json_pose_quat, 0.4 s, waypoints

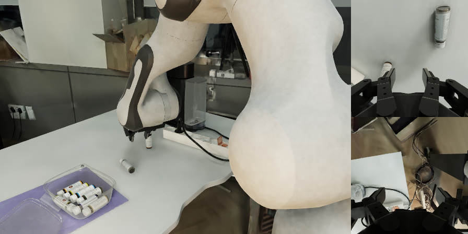R 330 -424 395, 2 -1 -100, -99 13 -2, 85. L 676 66 96, 43 -19 -88, 40 92 0, 46. Camera -40 698 555, 60 -70 -38, -76 -65 0
{"right": {"position": [0.330, -0.424, 0.395], "rotation": [0.003, -0.660, 0.751, -0.008], "gripper": 0.085}, "left": {"position": [0.676, 0.066, 0.096], "rotation": [0.239, 0.198, 0.949, -0.049], "gripper": 0.046}}

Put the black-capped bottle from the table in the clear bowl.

{"left": {"position": [0.658, 0.115, 0.097], "rotation": [0.073, 0.143, 0.987, -0.013]}}
